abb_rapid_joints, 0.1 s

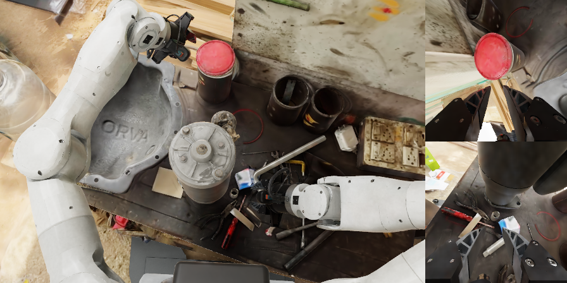R joints 40 -46 -82 -134 60 0 -4, 269 -95 88, 17 55 -82, 98 -4 18, 33. L joints 3 -62 -9 -54 6 -21 -61, 646 114 235, 37 -38 -85, -59 60 -53, 24. Camera 94 14 1060, 32 2 -95, 6 -100 0
T_ROB_R: MoveAbsJ [40.3,-46.3,-81.8,-133.7,59.5,-0.2,-4.3], vmax, fine, tool0;
T_ROB_R: g_MoveTo 32.7;
T_ROB_L: MoveAbsJ [2.8,-61.9,-9.0,-54.0,6.2,-20.9,-61.4], vmax, fine, tool0;
T_ROB_L: g_MoveTo 24.5;

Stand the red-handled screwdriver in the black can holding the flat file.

T_ROB_R: MoveAbsJ [33.8,-56.7,-71.0,-134.4,50.1,9.9,6.3], vmax, fine, tool0;
T_ROB_R: g_MoveTo 32.1;
T_ROB_L: g_MoveTo 26.0;
